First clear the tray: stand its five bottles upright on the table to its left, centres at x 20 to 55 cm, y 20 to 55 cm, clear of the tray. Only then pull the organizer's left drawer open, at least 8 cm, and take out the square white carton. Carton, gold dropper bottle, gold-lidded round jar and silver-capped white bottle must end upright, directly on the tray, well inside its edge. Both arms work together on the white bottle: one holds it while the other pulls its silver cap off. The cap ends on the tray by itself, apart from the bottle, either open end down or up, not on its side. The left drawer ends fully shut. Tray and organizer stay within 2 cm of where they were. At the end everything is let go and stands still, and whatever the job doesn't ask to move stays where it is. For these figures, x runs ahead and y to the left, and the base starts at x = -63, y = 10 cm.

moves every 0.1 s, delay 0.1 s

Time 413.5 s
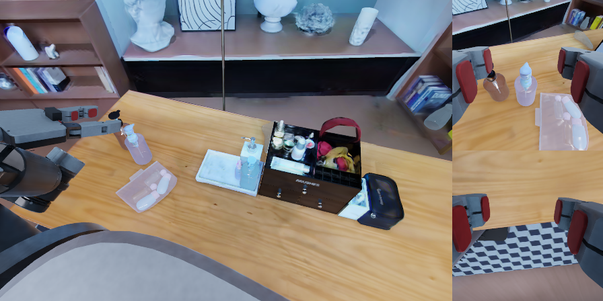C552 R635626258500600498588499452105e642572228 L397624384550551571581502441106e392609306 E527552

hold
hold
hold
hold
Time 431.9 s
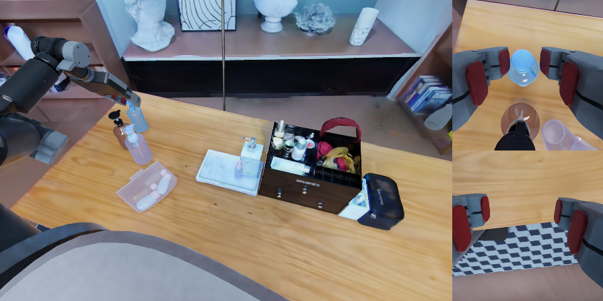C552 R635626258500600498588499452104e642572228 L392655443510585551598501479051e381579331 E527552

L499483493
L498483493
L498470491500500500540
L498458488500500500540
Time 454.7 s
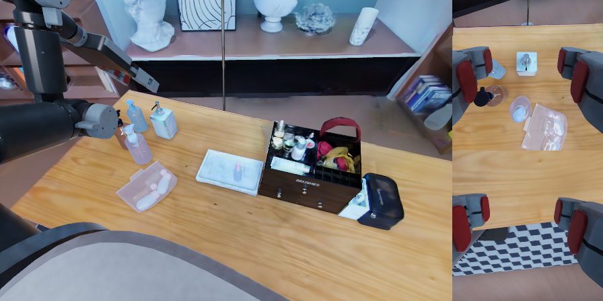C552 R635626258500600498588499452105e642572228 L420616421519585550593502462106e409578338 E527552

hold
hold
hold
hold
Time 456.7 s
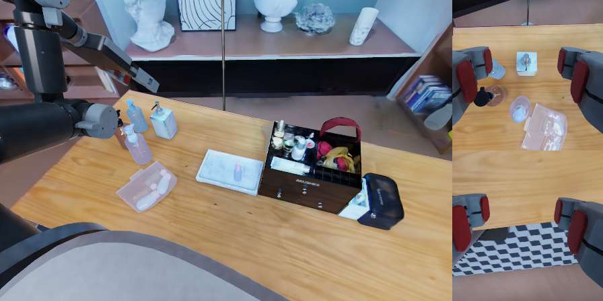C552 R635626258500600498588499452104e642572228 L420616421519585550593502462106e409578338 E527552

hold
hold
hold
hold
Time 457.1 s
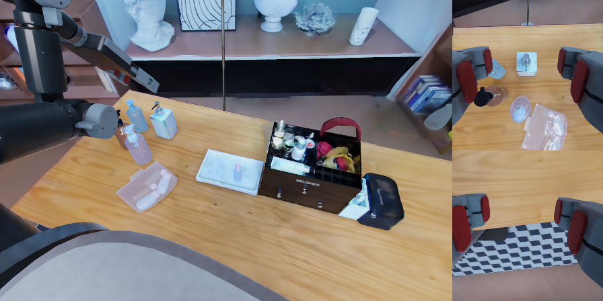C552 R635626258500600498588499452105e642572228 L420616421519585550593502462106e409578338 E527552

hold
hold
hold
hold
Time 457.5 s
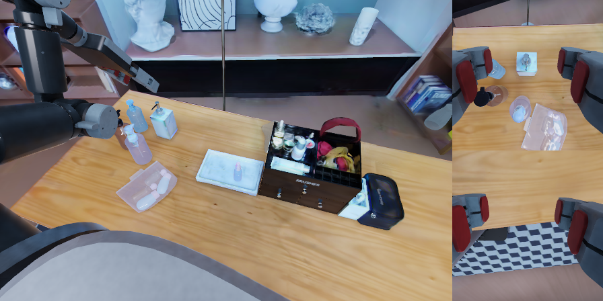C552 R635626258500600498588499452105e642572228 L420616421519585550593502462106e409578338 E527552

hold
hold
hold
hold
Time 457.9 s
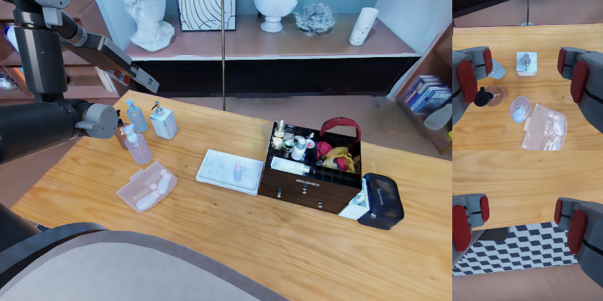C552 R635626258500600498588499452105e642572228 L420616421519585550593502462106e409578338 E527552

hold
hold
hold
hold
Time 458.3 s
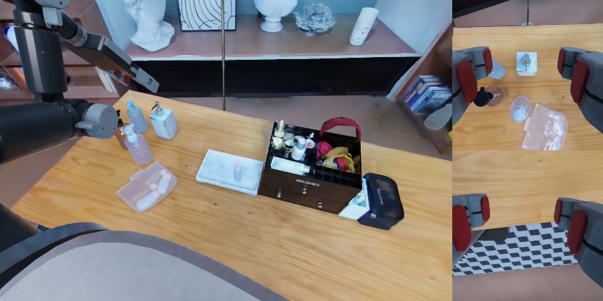C552 R635626258500600498588499452105e642572228 L420616421519585550593502462106e409578338 E527552

hold
hold
hold
hold
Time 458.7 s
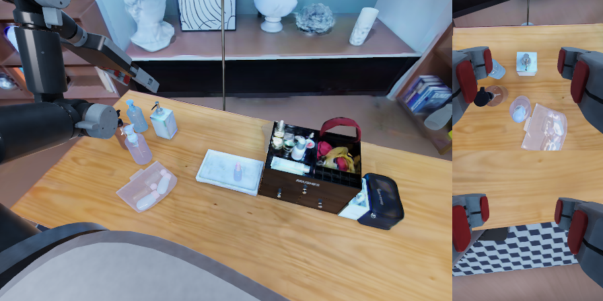C552 R635626258500600498588499452105e642572228 L420616421519585550593502462106e409578338 E527552

hold
hold
hold
hold
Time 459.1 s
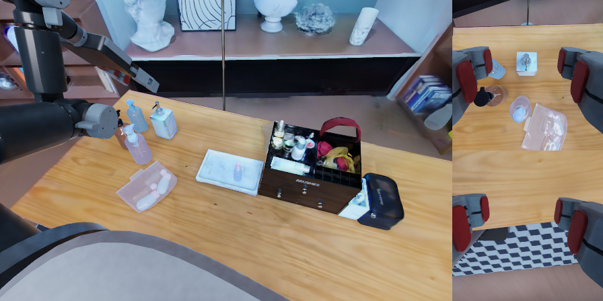C552 R635626258500600498588499452105e642572228 L420616421519585550593502462106e409578338 E527552

hold
hold
hold
hold
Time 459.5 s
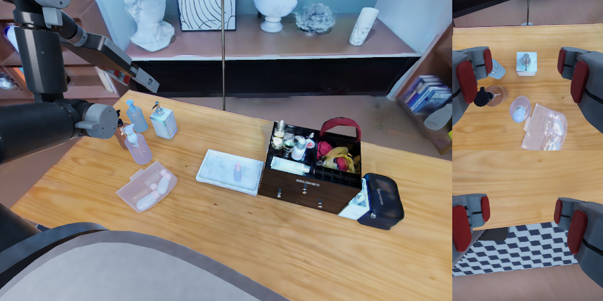C552 R635626258500600498588499452105e642572228 L420616421519585550593502462106e409578338 E527552

hold
hold
hold
hold
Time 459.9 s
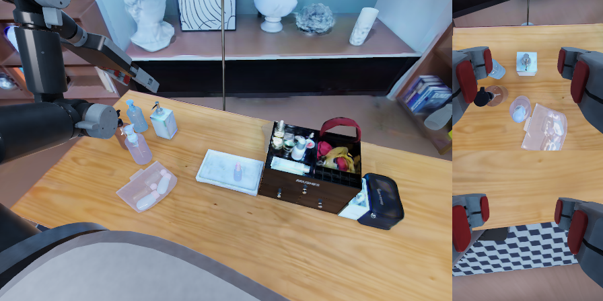C552 R635626258500600498588499452105e642572228 L420616421519585550593502462106e409578338 E527552

hold
hold
L509507498500504501500e502504499
L535524492499515503500e509515495
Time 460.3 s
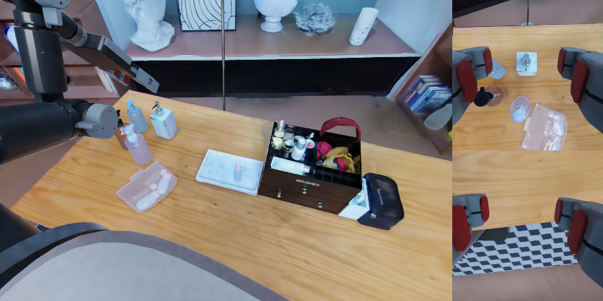C552 R635626258500600498588499452105e642572228 L420617421519585549592502461106e410580337 E527552

L567546481498527505500e518526489
L592563465498537505500e525536481
L609572444498543503500e528541473
L613570425498543499500e528542467
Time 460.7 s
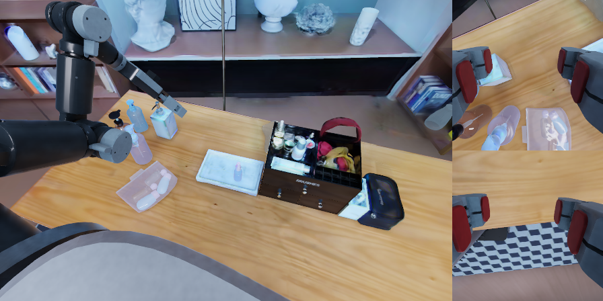C552 R635626258500600498588499452104e642572228 L453638410533587536565506424106e417590331 E527552

L608561414498541495500e526538464
L594545414498535492500e522530465
L571529426498526492500e516522471
L541514455499515494500e509512482
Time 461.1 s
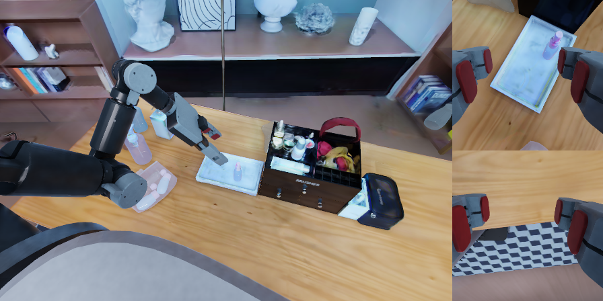C552 R635626258500600498588499452105e642572228 L496660375554584509514502401106e427605318 E527552

L515505482499505498500e504505493
L502501497
hold
hold
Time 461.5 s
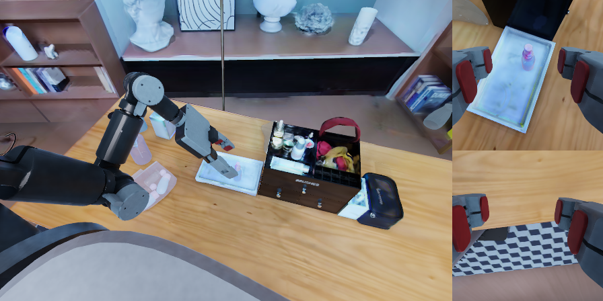C552 R635626258500600498588499452105e642572228 L503662367557582504505501400106e429607314 E527552

hold
hold
hold
hold
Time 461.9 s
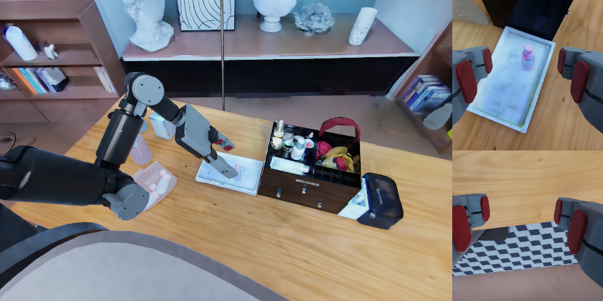C552 R635626258500600498588499452104e642572228 L503662368557582504505501400106e429607314 E527552

hold
hold
hold
hold
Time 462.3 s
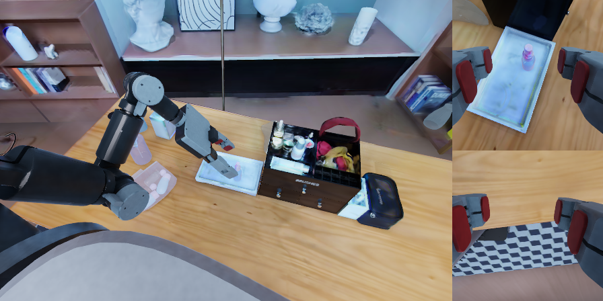C552 R635626258500600498588499452105e642572228 L503662368557582504505501400106e429607314 E527552

hold
hold
hold
hold
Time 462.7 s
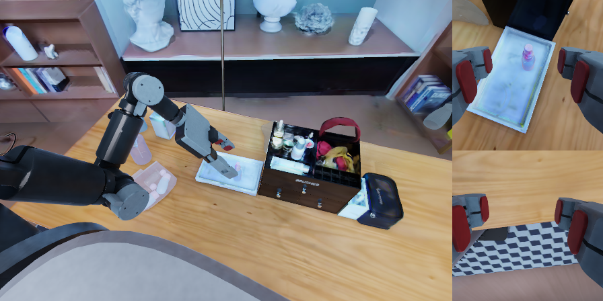C552 R635626258500600498588499452105e642572228 L503662368557582504505501400106e429607314 E527552

hold
hold
hold
hold
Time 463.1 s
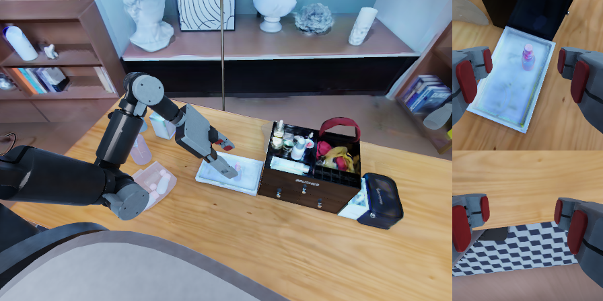C552 R635626258500600498588499452104e642572228 L503662368557582504505501400106e429607314 E527552

hold
hold
hold
hold
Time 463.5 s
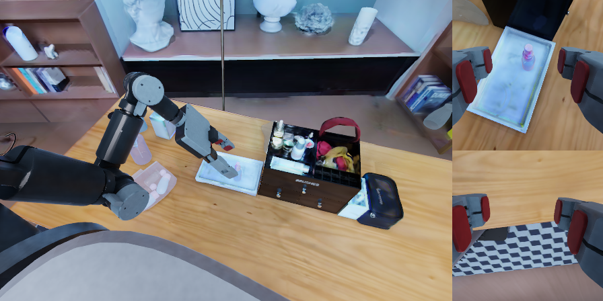C552 R635626258500600498588499452105e642572228 L503662368557582504505501400106e429607314 E527552

hold
hold
hold
hold
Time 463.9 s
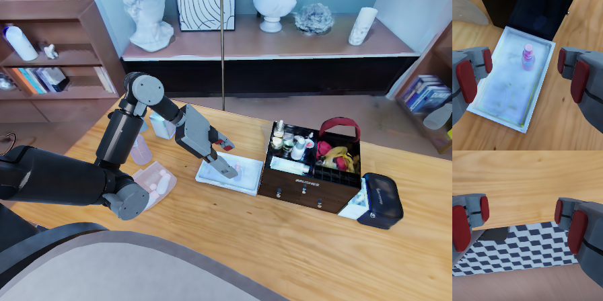C552 R635626258500600498588499452106e642572228 L503662368557582504505501400106e429607314 E527552

hold
hold
hold
hold
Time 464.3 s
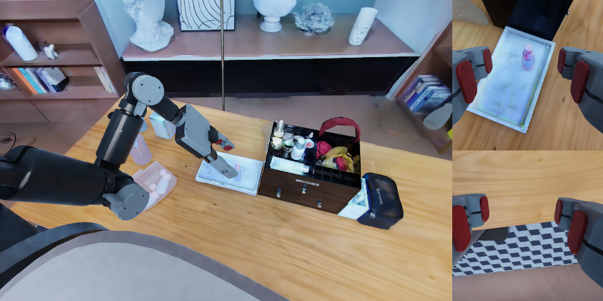C552 R635626258500600498588499452105e642572228 L503662368557582504505501400106e429607314 E527552

hold
hold
hold
hold
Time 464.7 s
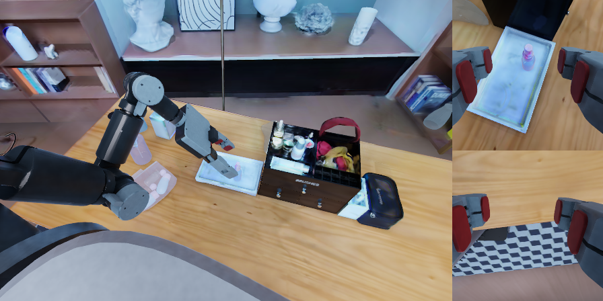C552 R635626258500600498588499452104e642572228 L503662368557582504505501400106e429607314 E527552

hold
hold
hold
hold
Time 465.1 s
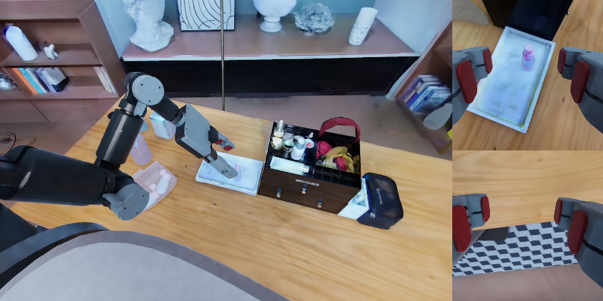C552 R635626258500600498588499452105e642572228 L503662368557582504505501400106e429607314 E527552

hold
hold
hold
hold
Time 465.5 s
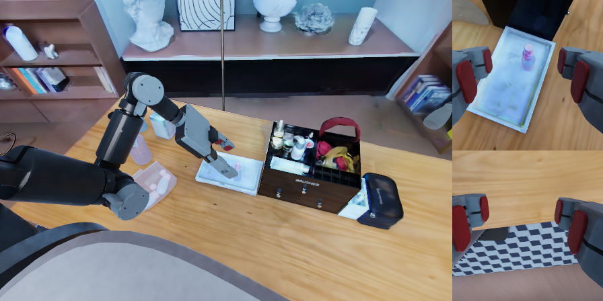C552 R635626258500600498588499452105e642572228 L503662368557582504505501400106e429607314 E527552

hold
L502503499501500500460
L503506498501500500460
L503507497500501500486
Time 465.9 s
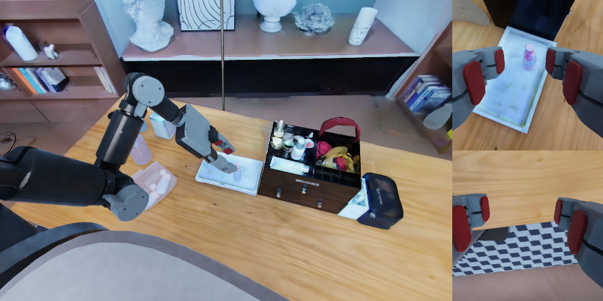C552 R635626258500600498588499452104e642572228 L503663368557582505505502400066e429608313 E527552

L503507497500501500490
L503506497500500500508
L503506497
L504508499
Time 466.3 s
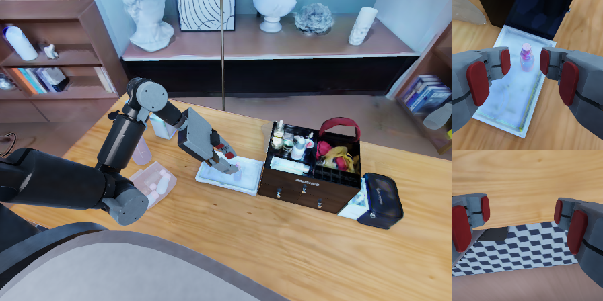C552 R635626258500600498588499452105e642572228 L505666367557582504505502400052e429609312 E527552

L505509500
L506508500
L506508500
L506509500
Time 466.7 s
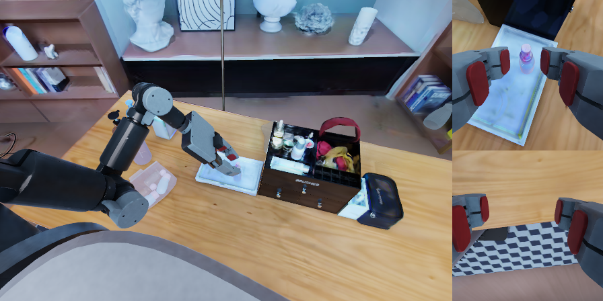C552 R635626258500600498588499452105e642572228 L507669367557582504505502400054e430609311 E527552

L506509500
L505508500
L505508500
L504505500500500500477
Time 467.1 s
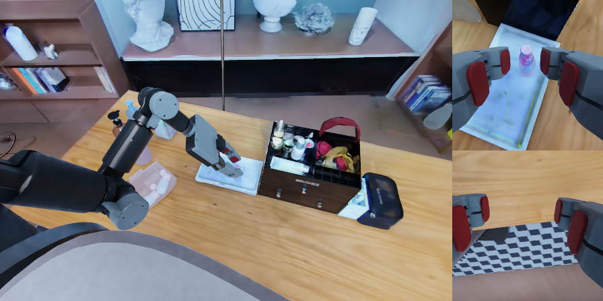C552 R635626258500600498588499452104e642572228 L510673367557582504505502400052e430610310 E527552

L502502499500500500477
hold
L500501500
L500501500500500500492
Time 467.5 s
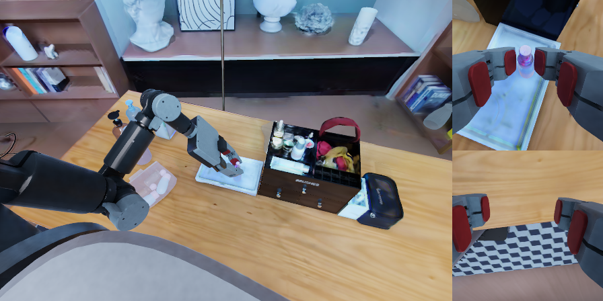C552 R635626258500600498588499452105e642572228 L510674367557582504505502400029e431610310 E527552

L501501500500500500492
L501501500500500500505
hold
L501495500
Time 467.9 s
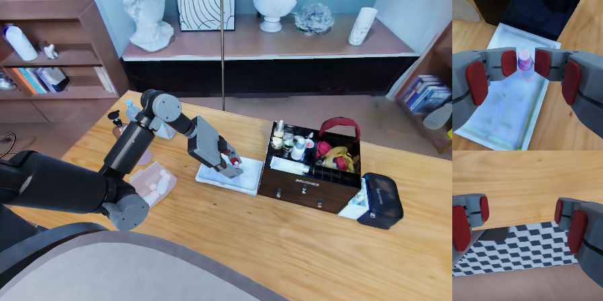C552 R635626258500600498588499452105e642572228 L510674367557582504505502400020e431610310 E527552

L501489500
L500474500
L500461500
L502457502
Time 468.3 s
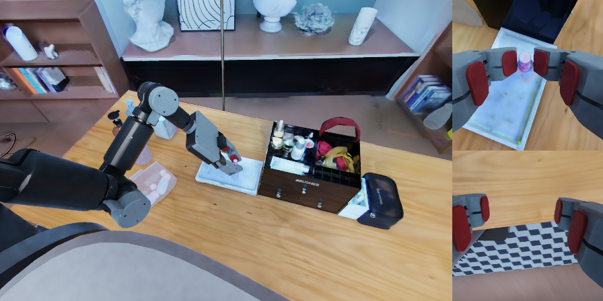C552 R635626258500600498588499452104e642572228 L510666366557582504505502400020e432608312 E527552

L501457502
L501457502
L502457501
L502457501
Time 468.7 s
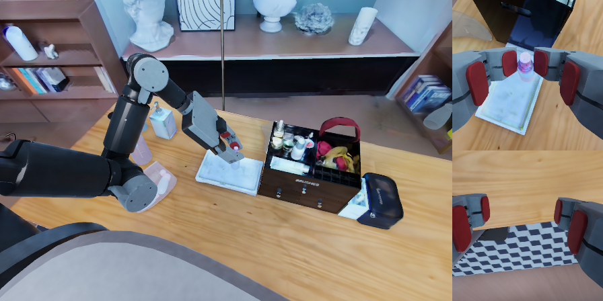C552 R635626258500600498588499452105e642572228 L510648367557582504504502400020e436601318 E527552

L501457501
L501475501
L501493502
hold
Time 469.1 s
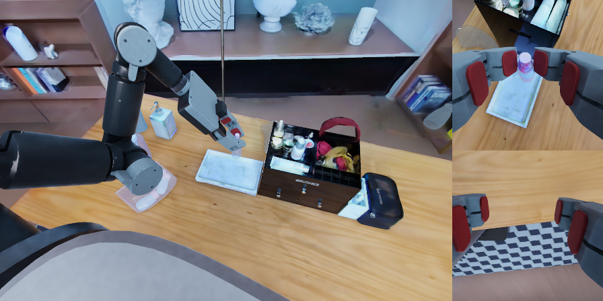C552 R635626258500600498588499452105e642572228 L510634367557582505504503400020e440593323 E527552

hold
hold
hold
hold
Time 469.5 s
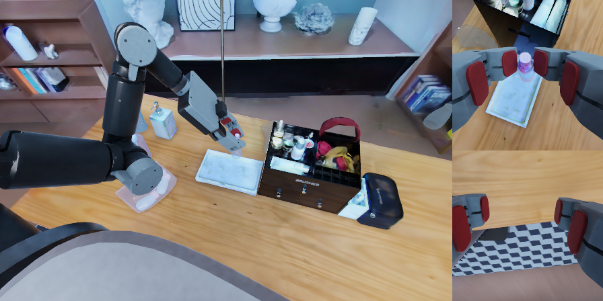C552 R635626258500600498588499452105e642572228 L510634367557582505504503400020e440593323 E527552

hold
hold
hold
hold
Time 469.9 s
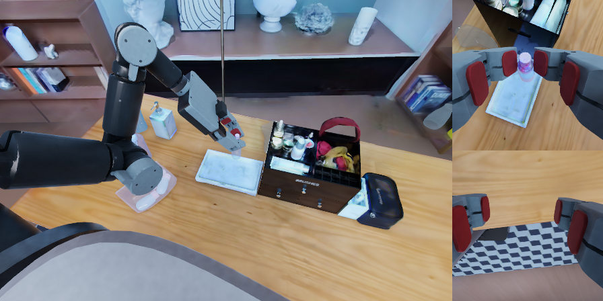C552 R635626258500600498588499452105e642572228 L510634367557582505504503400020e440593323 E527552

hold
hold
hold
hold
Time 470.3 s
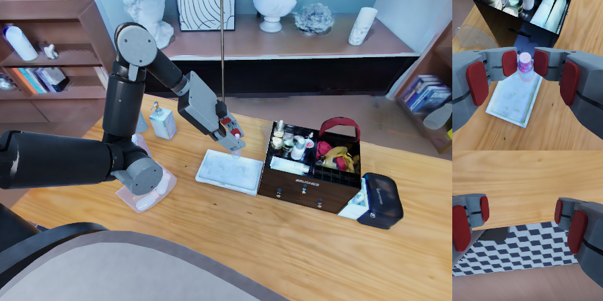C552 R635626258500600498588499452106e642572228 L510634367557582505504503400020e440593323 E527552

hold
hold
L496506504499498499500e494504500
L483522515497494499500e480513499
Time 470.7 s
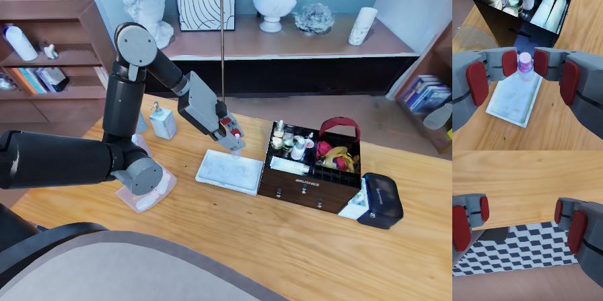C552 R635626258500600498588499452105e642572228 L510635367557582504505502400020e438594323 E527552

L464542529495488499500e463521498
L445554540495483499500e448526494
L423561547496480500500e438524490
L408557549498479501500e434519486
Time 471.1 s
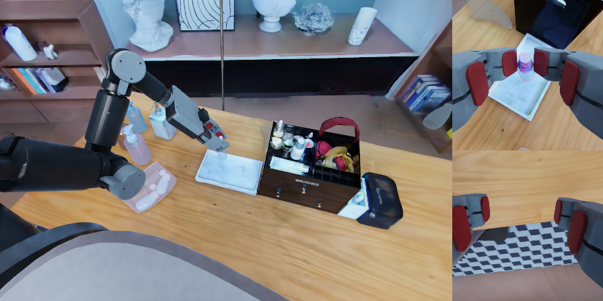C552 R635626258500600498588499452104e642572228 L492653381558581511525495403020e422602321 E527552

L400548548501479503500e435511484
L405535541503482504500e443504483
L421521531504487504500e456499486
L450510518503492503500e474498491
